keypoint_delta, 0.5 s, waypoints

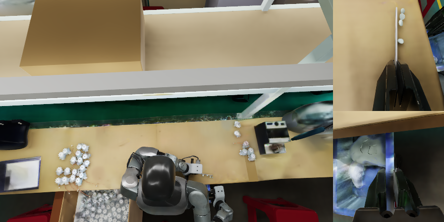R 237 1189 -73, -28 81 52, 95 29 7, 8. L 161 1130 29, 66 72 -20, -14 -14 -98, 2. Camera 1141, -1 94 33, 100 1 0

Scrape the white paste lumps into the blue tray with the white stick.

R499500500510502501495497500 L502499499497500492498499483
